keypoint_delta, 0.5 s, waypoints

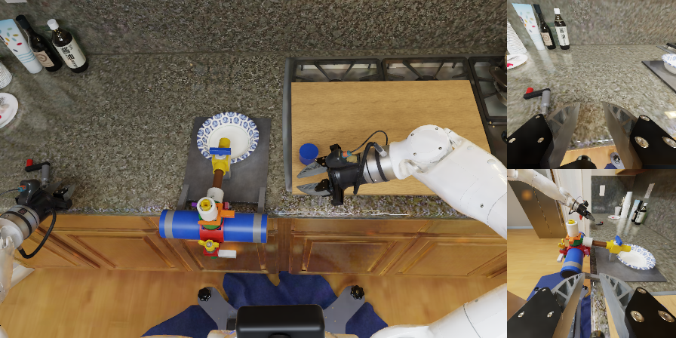R 60 828 422, -86 50 6, 7 -1 100, 23. L -589 940 497, 13 54 83, 99 -2 -14, 38. Camera 1031, -6 87 49, 100 7 0

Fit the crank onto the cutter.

R500500500499500495500500504 L409564555439488526432494485
